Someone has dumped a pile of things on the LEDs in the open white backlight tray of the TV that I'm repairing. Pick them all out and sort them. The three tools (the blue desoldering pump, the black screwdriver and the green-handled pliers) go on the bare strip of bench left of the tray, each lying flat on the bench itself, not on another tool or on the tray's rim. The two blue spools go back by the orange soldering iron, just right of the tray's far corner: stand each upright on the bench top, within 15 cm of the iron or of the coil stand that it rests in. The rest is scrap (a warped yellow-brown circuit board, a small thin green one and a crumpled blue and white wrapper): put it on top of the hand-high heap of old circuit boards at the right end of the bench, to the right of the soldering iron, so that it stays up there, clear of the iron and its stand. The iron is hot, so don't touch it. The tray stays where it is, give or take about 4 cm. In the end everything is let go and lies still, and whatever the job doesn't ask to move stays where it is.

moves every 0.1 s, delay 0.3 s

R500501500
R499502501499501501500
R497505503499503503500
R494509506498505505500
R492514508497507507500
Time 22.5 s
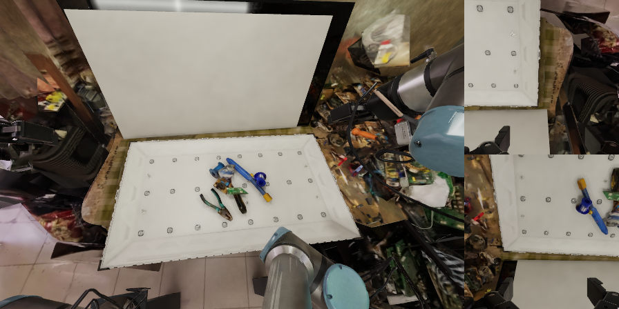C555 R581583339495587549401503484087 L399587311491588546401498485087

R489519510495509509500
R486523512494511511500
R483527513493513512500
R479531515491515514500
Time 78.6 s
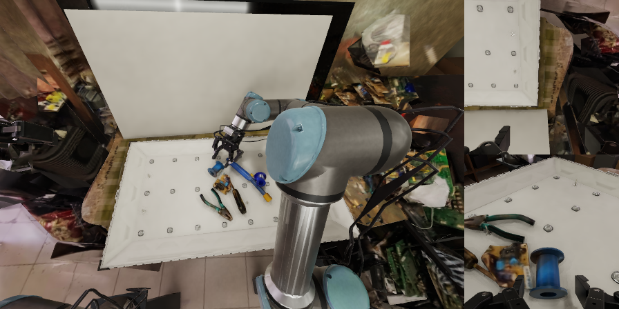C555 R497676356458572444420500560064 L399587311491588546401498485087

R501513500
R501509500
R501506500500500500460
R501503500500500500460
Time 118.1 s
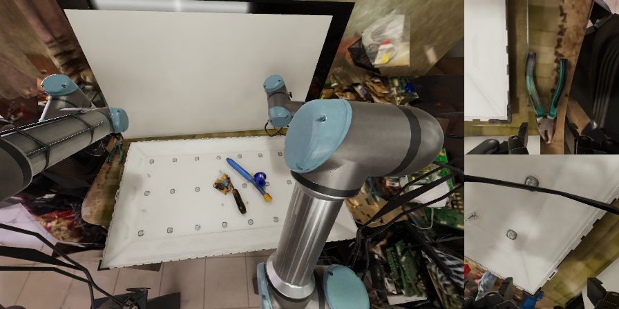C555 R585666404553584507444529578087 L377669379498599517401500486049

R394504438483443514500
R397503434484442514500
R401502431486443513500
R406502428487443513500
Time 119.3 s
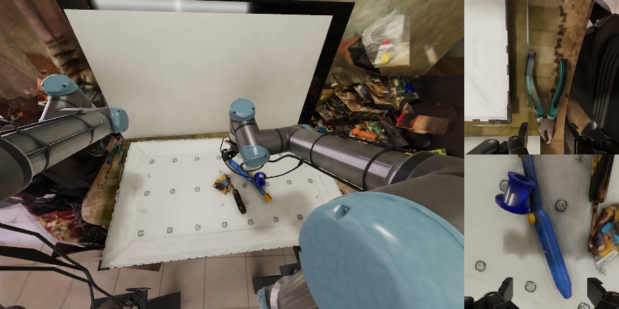C555 R517668358505599512414510450087 L377669379498599517401500486049

R472499462499477506500
R480499472499483504500
R487500482500489503500
R493500490500494502500
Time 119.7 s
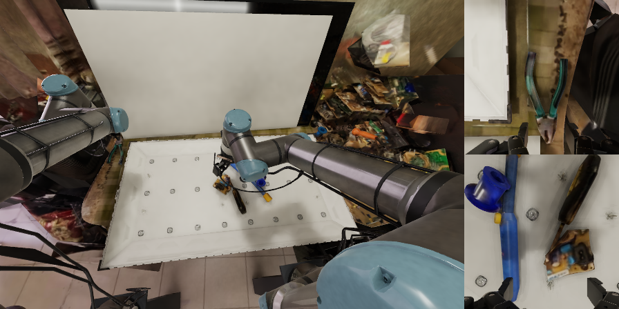C555 R506668345495599509432503427087 L377669379498599517401500486049

R496500495500497501500
R498500497
R499500498
hold
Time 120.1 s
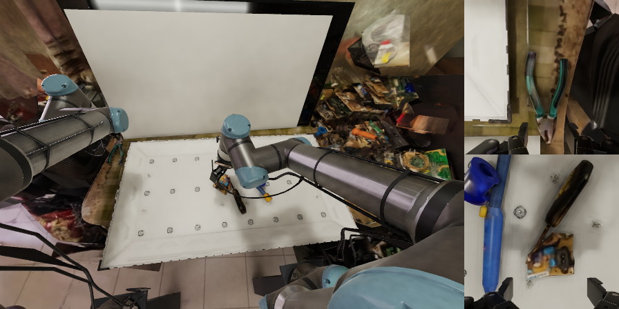C555 R503668340491599508440501420087 L377669379498599517401500486049

hold
hold
hold
hold
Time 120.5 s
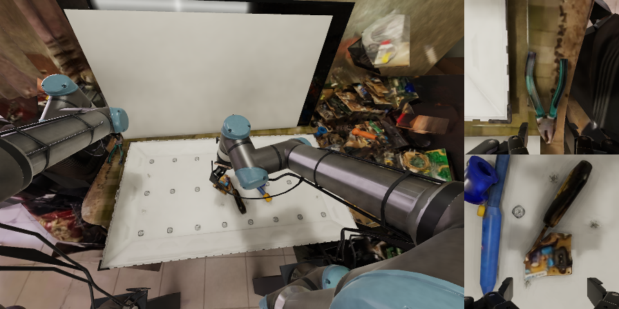C555 R502668339490599508441501419087 L377669379498599517401500486049

R500506500
R500512500
R500515500
R500519500
R500521500
R500520500
R500522500
R500523500
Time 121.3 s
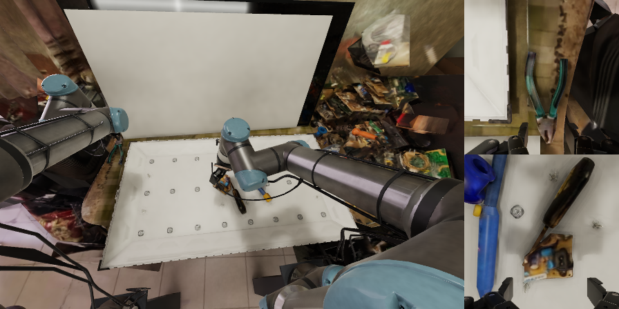C555 R502671339490599508441501419087 L377669379498599517401500486049

R500522499
R500522499
R500522499
R500520499
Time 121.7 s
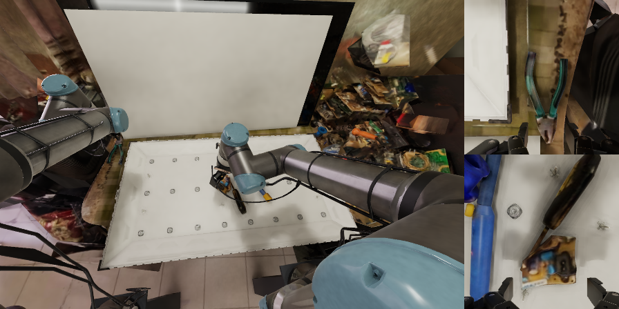C555 R502676339490599508441501419087 L377669379498599517401500486049

R500517500
R500515500
R500513500
R500512500
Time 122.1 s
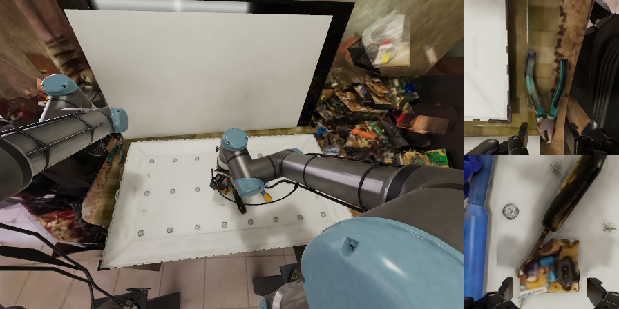C555 R502681339490599508441501419087 L377669379498599517401500486049

R501511500
R501511500
R501511500
R501508500
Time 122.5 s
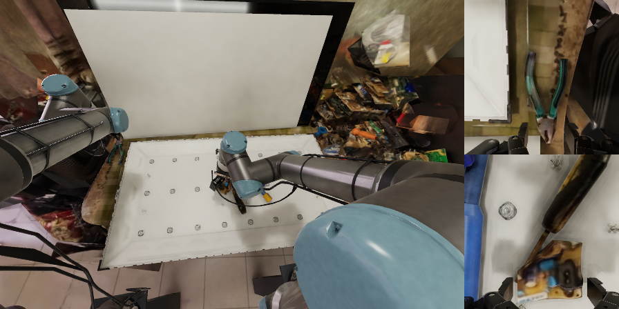C555 R502684339490599508441501419087 L377669379498599517401500486049

R501506500
R500504500
R500502500
R500502500500500500476
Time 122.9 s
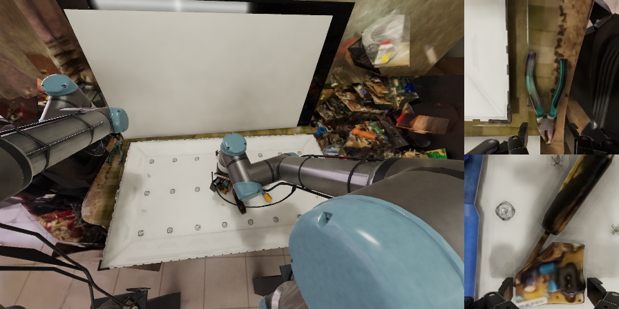C555 R502686339490599508441501419087 L377669379498599517401500486049

R500501500500500500476
R500501500500500500476
hold
R501501500500500500484
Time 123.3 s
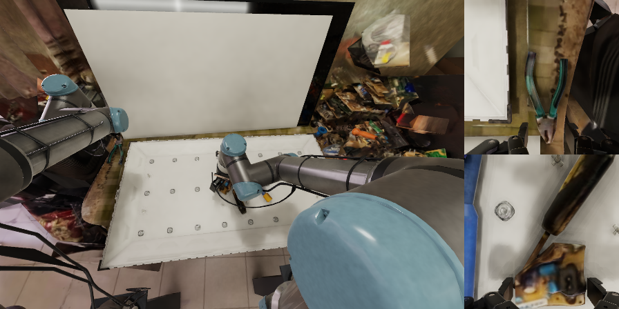C555 R502687339490599508441501419087 L377669379498599517401500486049

R501501500500500500484
R501501500500500500484
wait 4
R501495499
R501489499
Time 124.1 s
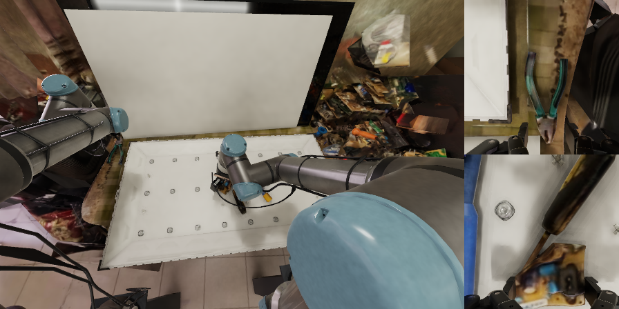C555 R502687339490599508441501419080 L377669379498599517401500486049

R501483499
R500478501
R500475502
R500474502
R500473502
R500473502
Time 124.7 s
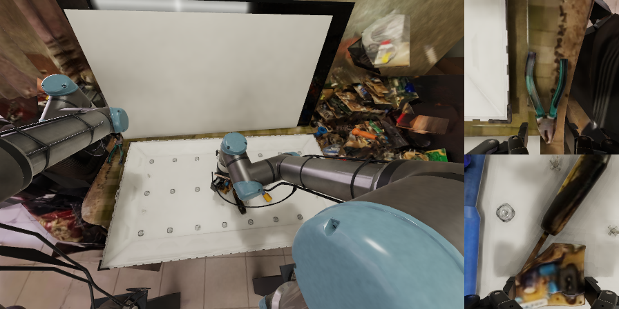C555 R502684338491599508441500419080 L377669379498599517401500486049

R500473502
R500473502
R500473502
R500472502
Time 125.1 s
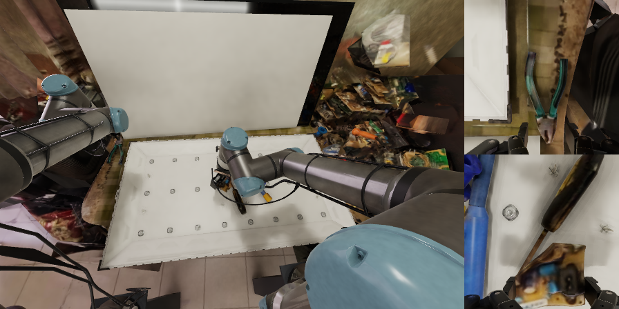C555 R502678338491599508441500419080 L377669379498599517401500486049

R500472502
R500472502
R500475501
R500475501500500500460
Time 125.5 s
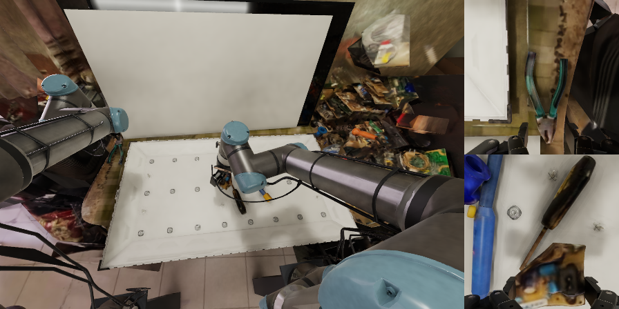C555 R502672338491599508441500419080 L377669379498599517401500486049

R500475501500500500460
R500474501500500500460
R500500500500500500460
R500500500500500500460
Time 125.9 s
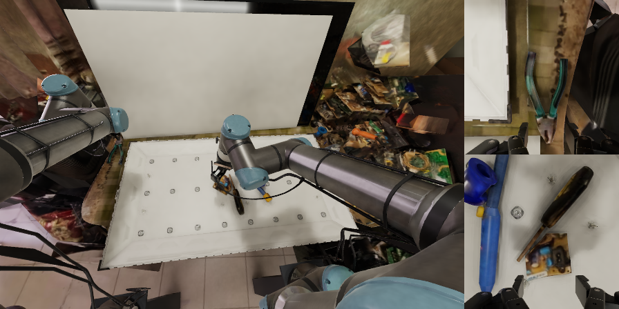C555 R502667338491599508441500419065 L377669379498599517401500486049

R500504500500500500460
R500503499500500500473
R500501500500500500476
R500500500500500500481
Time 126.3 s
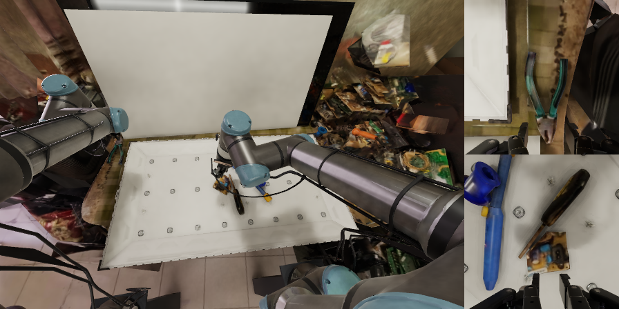C555 R502664339491599507441500419026 L377669379498599517401500486049

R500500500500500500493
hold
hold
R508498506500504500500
